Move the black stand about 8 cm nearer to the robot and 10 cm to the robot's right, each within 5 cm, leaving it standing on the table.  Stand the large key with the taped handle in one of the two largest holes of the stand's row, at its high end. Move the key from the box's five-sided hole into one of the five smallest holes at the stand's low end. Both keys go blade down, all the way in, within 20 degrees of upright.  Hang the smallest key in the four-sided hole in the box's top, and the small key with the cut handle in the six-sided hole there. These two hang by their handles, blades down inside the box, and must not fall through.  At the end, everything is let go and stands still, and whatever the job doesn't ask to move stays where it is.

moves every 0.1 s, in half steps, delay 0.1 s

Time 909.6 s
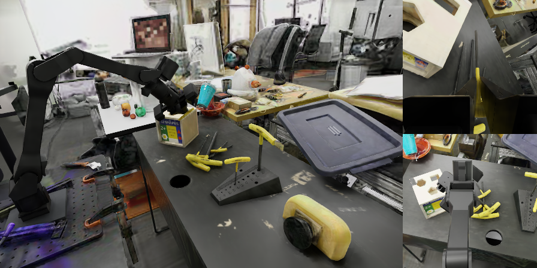C525 R480568455548571551584446496003

R488466495490486488498
R495486497496496495498
hold
hold
hold
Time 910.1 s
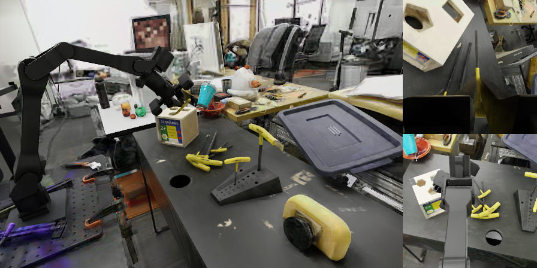C525 R479564455549571551581442504003

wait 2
R500500500499498498498
R501498504497494497498
R501498507494492492498
R502494512490486488498
R502496514485482486498
R504492517484478482498
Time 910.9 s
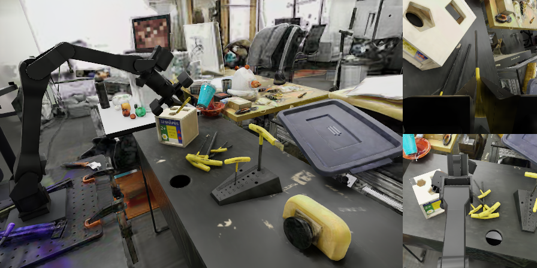C525 R479563457549571551575436517003

R504494520482474479498
R504494523479472476498
R501492526475468474498
R502490527474466472498
R503492529473464471498
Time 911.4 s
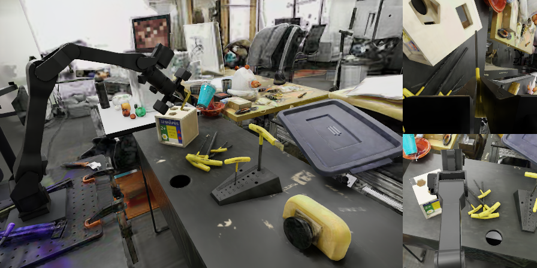C525 R480561463549570551552429548003

R500492531473462468498
R500490531471462467498
R500492531470460465498
R499490533470460465498
R497492534469460466498
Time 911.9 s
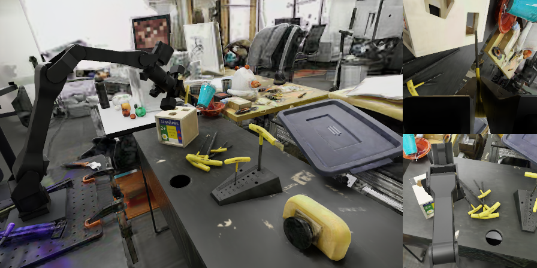C525 R480560470550569552514434574003

R497490534469460466498
R498494531469460466498
R496492529470462465498
R496494529471462467498
R496492529473464468498
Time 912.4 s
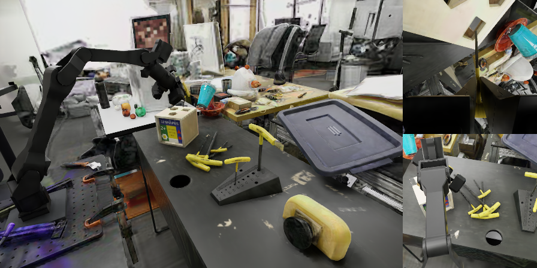C525 R479558479551568553466460585003

R495496528474466470498
R494496526475468471498
R494496524477472473498
R494496521479474476498
R496498517480478480498
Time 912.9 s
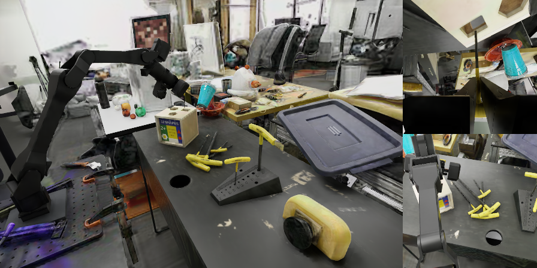C525 R478557484552567554440484578003

R497498515483482483498
R496498514488484486498
R497498508491488489498
R498500504495494494498
hold
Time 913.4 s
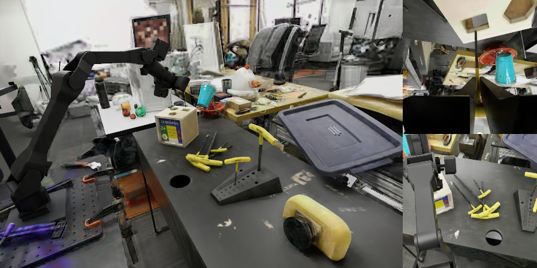C525 R477557487552567554429498571003

hold
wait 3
R506542510494498502498
R517620523485496510498
R517642523483496511498
R508584512490498506498
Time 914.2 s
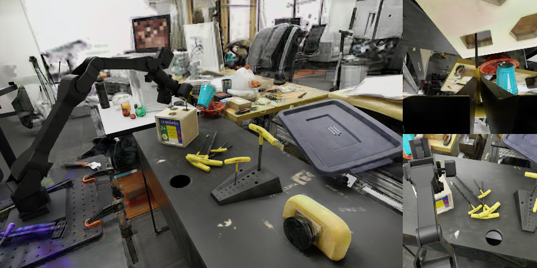C525 R479576489547573549428500570003

R501518504
R501488502
R500496500
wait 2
R500500500500500500514
R500500500500500500512
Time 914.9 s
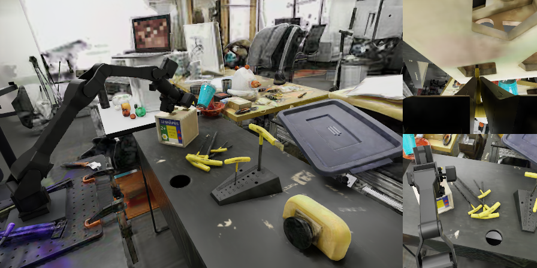C525 R479577490547574549428500569003

R500500500500500500510
hold
hold
hold
hold
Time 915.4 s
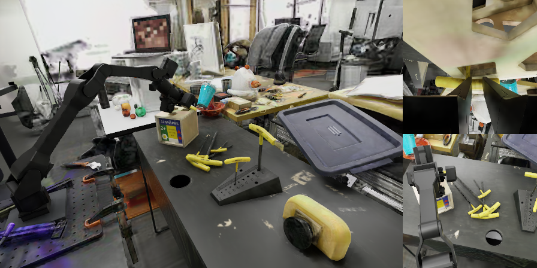C525 R479577490547574549428500569012

R490494495500500500510
R484488485500500500510
R486480483500500500516
R490476488500500500511
R492472491500500500518
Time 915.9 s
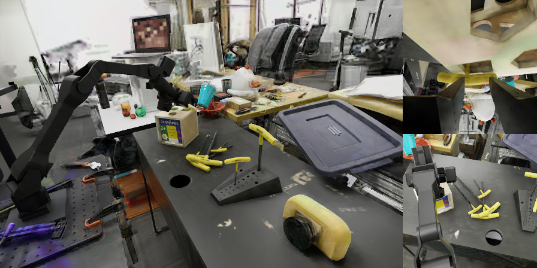C525 R476573488547573549428500569036

R492472491500500500511
R497472490503504503518
R497472490504506505509
R502480487512516514506
R512484480517526520500
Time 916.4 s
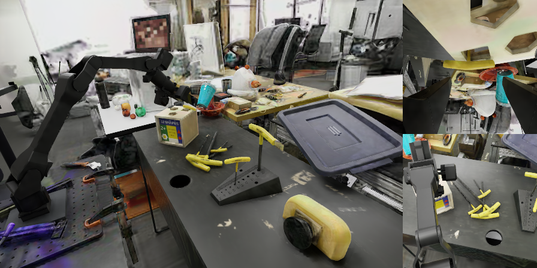C525 R476567485547574548431496573058

R514486480519530523500
R513488481518528521500
R508492488512516514500
R507492489512514514500
R508490488513518515500
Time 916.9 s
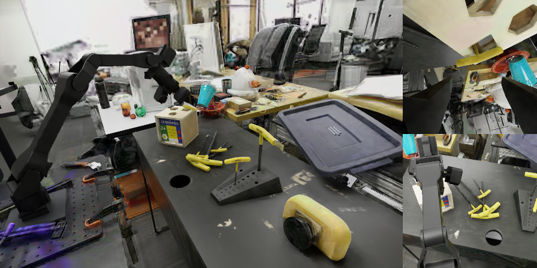C525 R479564481546575548449477583058

R508494488513520515500
R508492488512518514500
R508494488510516512500
R508492488509516511500
R506494492509514511500
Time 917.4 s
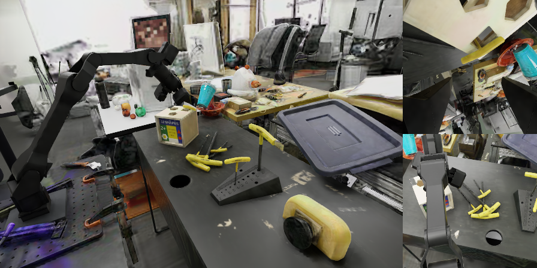C525 R481562478545575548469463588058

R506494492508512509500
R506496492508510509500
R506496492508510509500
R505496493506510508500
R505496493506510508500
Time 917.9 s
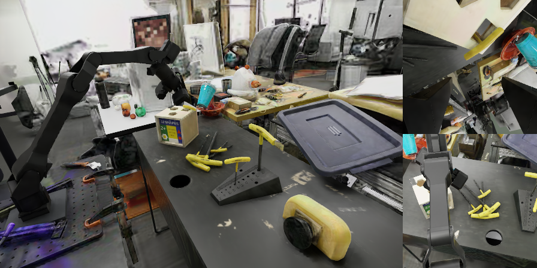C525 R482561476545575548479456587058

R503496495505508506500
R505496493506510508500
R506496492506510508500
R503498492506510508500
R506498492506510508500
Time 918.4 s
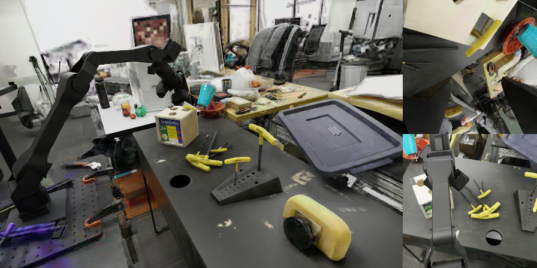C525 R483561475544575548489451586058

R505498493506512508500
R505494493506510508500
R502498496525540529500
R502498499544570549500
R500502500553584560500
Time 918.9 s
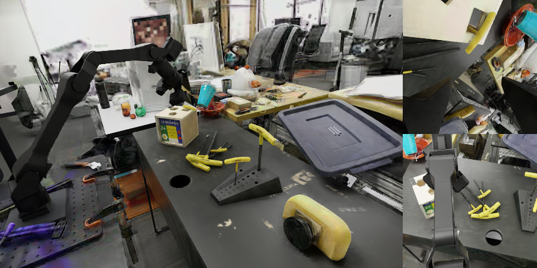C525 R484559474544576548525438575058

R500502500553582560500
R500500500553582560500
R500502500553584560500
R502500499533552535500
R502502499510518512500
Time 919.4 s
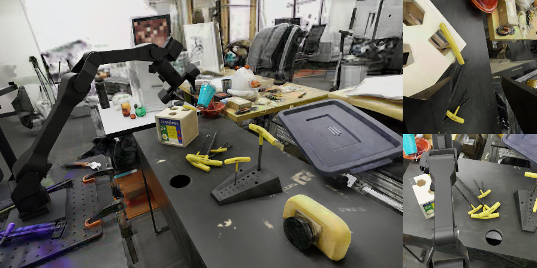C525 R484560474544576548584447508058

hold
hold
hold
hold
R518522487501508504500
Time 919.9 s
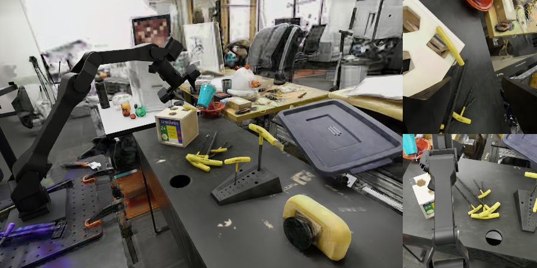C525 R484560474544576548583445510058

R562580450508526519500
R600650402514550535500
R612688363519564544500
R586674361521560540500
R549616400516542525500
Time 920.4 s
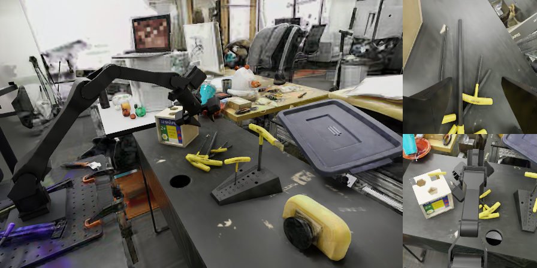C525 R504593448541582539590470468058

R517548459506518510500
R500508494
R498494504
hold
hold
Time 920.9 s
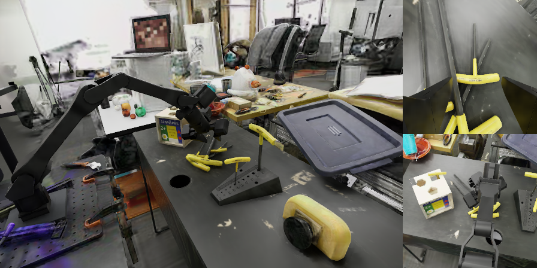C525 R505599443541583538588475460058

hold
R505508506500500500491
R511518509500500500491
R515522511500500500489
R515524511500500500493
R515522514502498499488
R513524512500500500493
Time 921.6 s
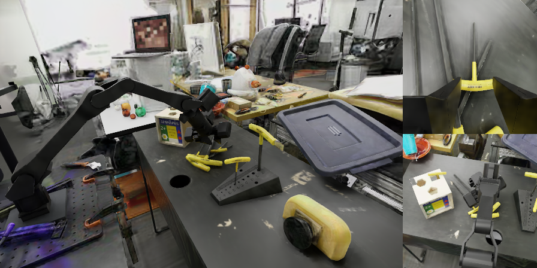C525 R508604446541583538588475461034

R513524512500500500488
R515520511500500500495
R506514508
R506512508
R508516509
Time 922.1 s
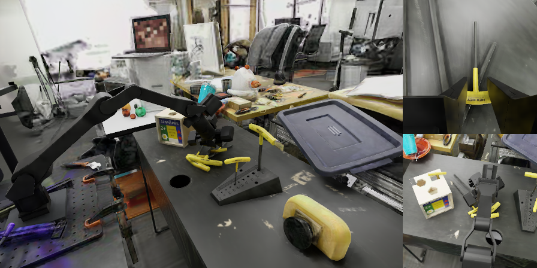C525 R511608448541583539588475461021

R509516508
R507512505
R504510505
R503506503
R501506502
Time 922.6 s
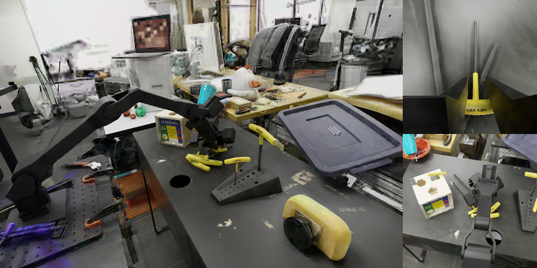C525 R512612449540583538589475461021

R501500502500500500479
R501500502500500500479
R501498502502500499493
hold
hold
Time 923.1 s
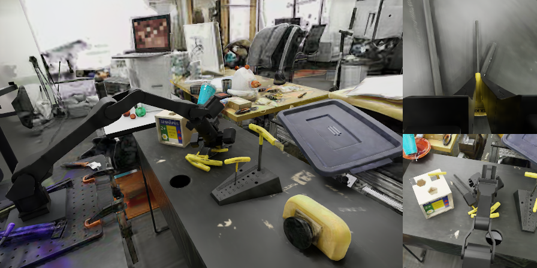C525 R512611450541583539588474461004

hold
R506498498
R512496495
R513492494
R512492495
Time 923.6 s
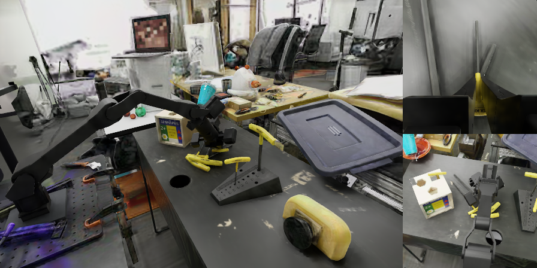C525 R513611449541583539588475461004

R509484495
R506474498
R503470497
R502470499
R503480500
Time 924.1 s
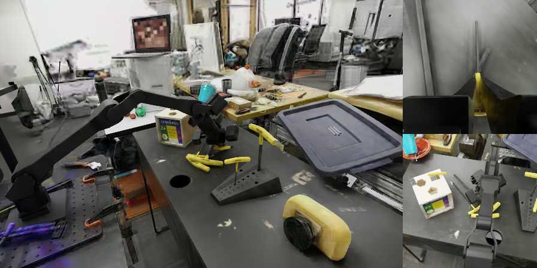C525 R515606448540583539589475461004

R503490500
hold
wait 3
R500496500499500498497
R497488508496494495497
R493480514494486490497
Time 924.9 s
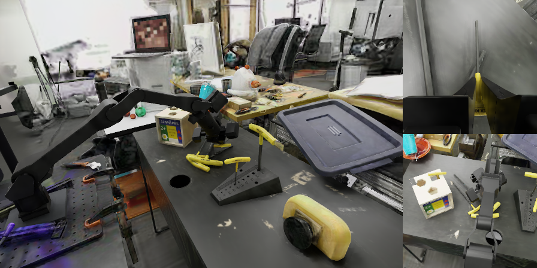C525 R515604449541583539589473463004

R488470523491478484497
R484462527489474481497
R480454532485470476497
R477446535484464472497
R474440541481460469497
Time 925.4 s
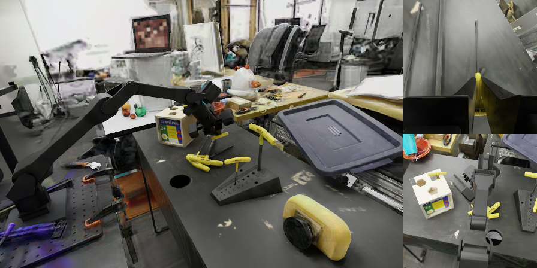C525 R511593457546578542588453492004

R470436542479458466497
R465430543479456463497
R460432542478456461497
R457430542476456460497
R454428539475456458497
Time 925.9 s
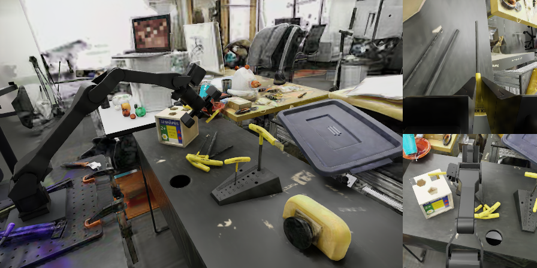C525 R503578467551571547567432530004

R453428537475458458497
R450430534476460457497
R452434530478462459497
R452438527476464460497
R454442523479468463497
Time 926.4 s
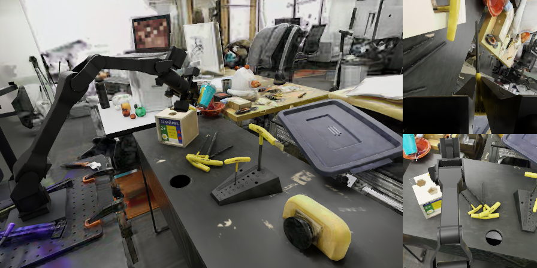C525 R492560476556562555524425561004

R457448521481472466497
R460454518482474470497
R466460513485478473497
R474468509487484479497
R481480506491490484497
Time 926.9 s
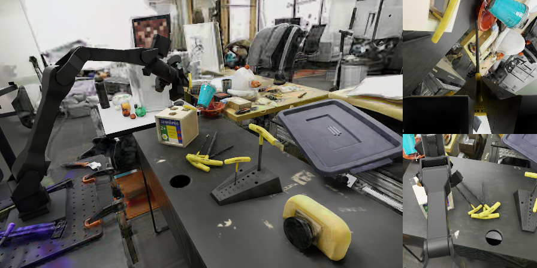C525 R483549480558555560490432573004

R488486505495494491497
R493496501
hold
hold
hold
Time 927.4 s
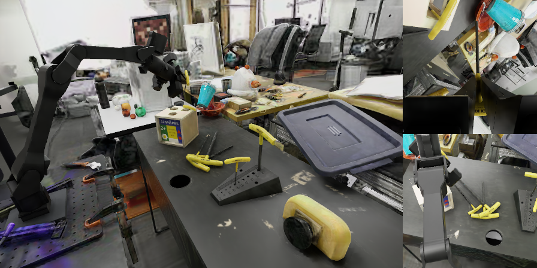C525 R482547480559554560486434574004

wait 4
R500502503497498497497
R492504509491492492497
R484506519481486487497
R475510529473478481497
R469516534466472476497
R463516540463466472497
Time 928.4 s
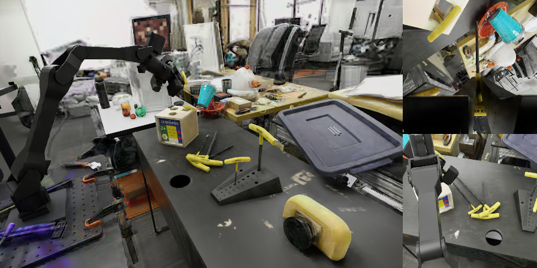C525 R476549486556558559463453580004

R460516539461464470497
R459518538460462468497
R459518535461464470497
R462514532467466473497
R467512526471470478497
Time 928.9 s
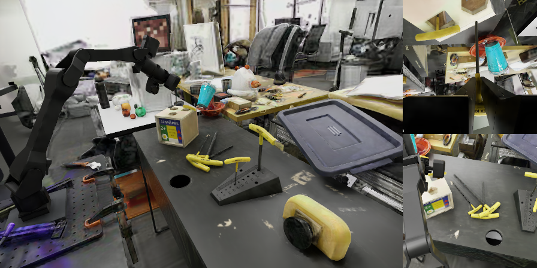C525 R466553495551563558431490571004

R474510519477478483497
R485506513485486489497
R494502505495494494497
hold
hold
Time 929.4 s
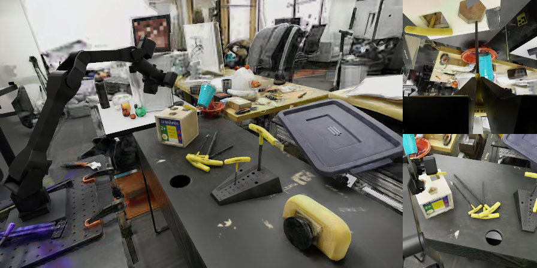C525 R463554497550565557424501565004

hold
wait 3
R504546507495500504497
R512634514488500513497
R510662512485500516497
R504602505489500509497
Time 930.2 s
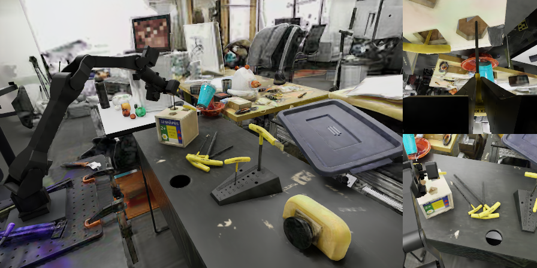C525 R464575498546572552424501565004

R498524501
R501492502
hold
hold
hold
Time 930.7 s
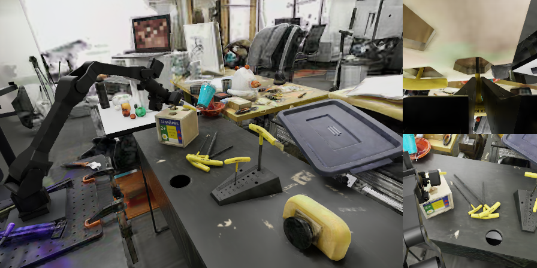C525 R464577499546572552424501565004

hold
hold
R500502500498500501514
R498500501500500500511
R500498500500500500509
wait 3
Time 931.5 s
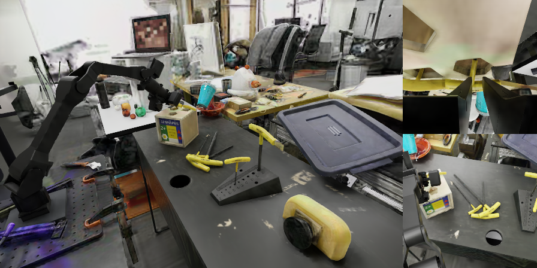C525 R464577498546573552424501565012

hold
R494496492500500500509
R487490485500500500509
R484484482500500500516
R485480486500500500512
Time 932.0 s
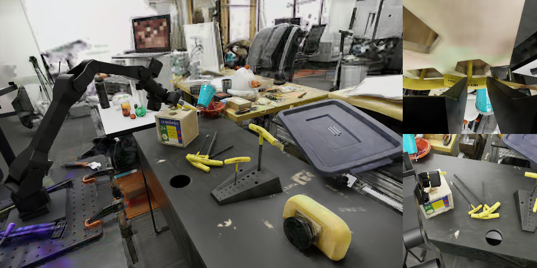C525 R462574496545572552424501565031

R488478486500500500519
R490478488500500500511
R488480486500500500519
R487476488500500500511
R490478488500500500520
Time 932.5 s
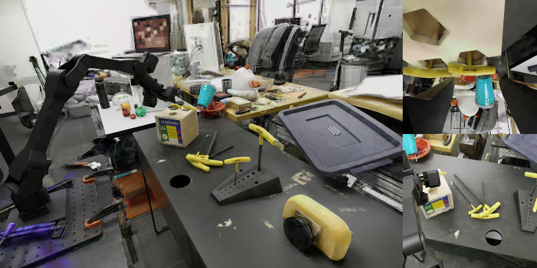C525 R460569493546572552424501565061

R490478488500500500512
R490478488500500500520
R488478486500500500511
R492488491498502501506
R497496497
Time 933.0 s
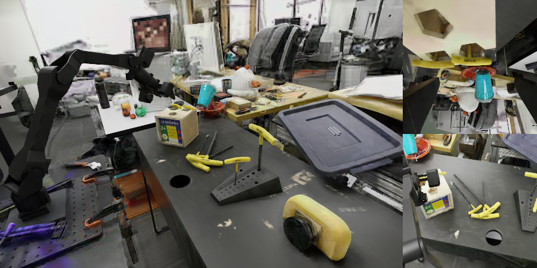C525 R457563491546572552424501565085

hold
hold
hold
hold
hold
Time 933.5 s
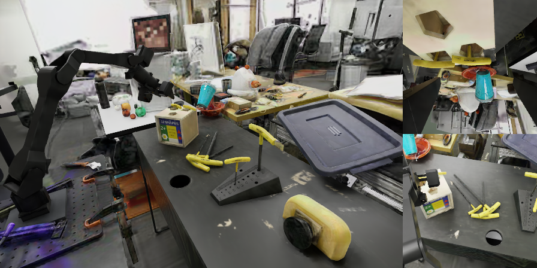C525 R457564491546573551425501566085

hold
hold
hold
hold
hold
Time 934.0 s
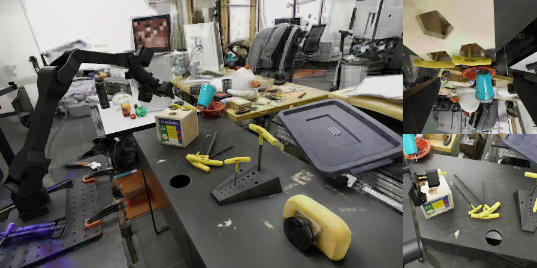C525 R457564491546573551425501566085

hold
hold
hold
hold
hold
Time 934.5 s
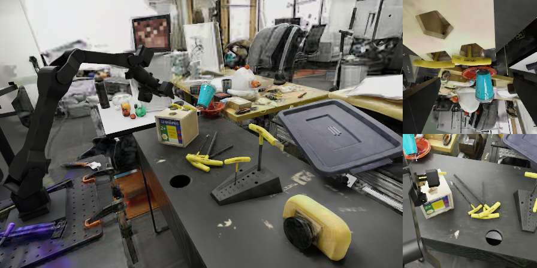C525 R457564491546573551425501566085

done
